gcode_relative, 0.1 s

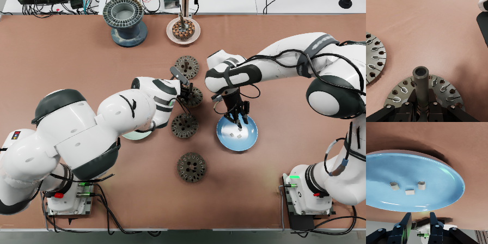R 252 -259 75, -64 -44 -63, 57 -82 0, 32. L 428 -15 55, 31 -63 -71, -80 -57 16, 18. Camera -93 25 1043, 34 0 -94, 0 -100 0

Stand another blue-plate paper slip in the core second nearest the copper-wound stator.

T1 G91 G1 X0.3 Y-0.3 Z-7.8 A0.0 B0.0 C0.0 S31.6
T2 G91 G1 X0.0 Y0.0 Z0.0 A0.0 B0.0 C0.0 S0.1
